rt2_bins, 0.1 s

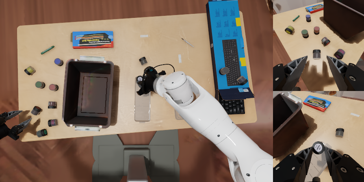R 557 -15 95, 26 47 -85, 63 -75 -22, 31. L 401 516 76, 48 -41 -78, -60 -80 5, 53. Camera 444 18 875, 9 -1 -100, 0 -100 1

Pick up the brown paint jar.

0 129 126 126 115 119 132 255 128 128 127 132 130 127 90
